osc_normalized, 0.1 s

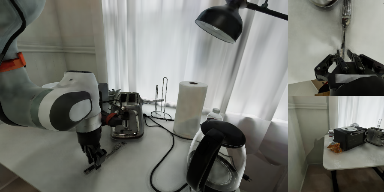R 407 7 19, 0 0 -100, -28 -96 0, 34. Camera 152 -275 416, 89 31 -34, 34 -94 2

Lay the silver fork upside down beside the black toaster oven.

[0.001, -0.002, -0.001, 0.000, 0.000, 0.000, 0.19]
